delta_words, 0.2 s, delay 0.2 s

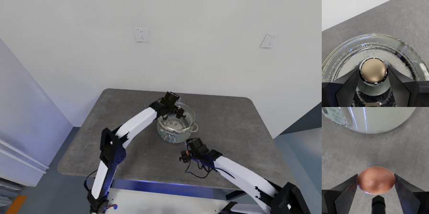R 180 749 322, -11 88 47, 97 0 24, 58. L 111 608 538, 48 67 57, 76 0 -65, 45. Camera 828, 1 73 68, 100 -2 0

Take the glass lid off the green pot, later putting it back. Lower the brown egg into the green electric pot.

R left 1 up 11 away 5 tipaway 0 close 7 L left 13 up 4 away 2 ccw 1 close 7
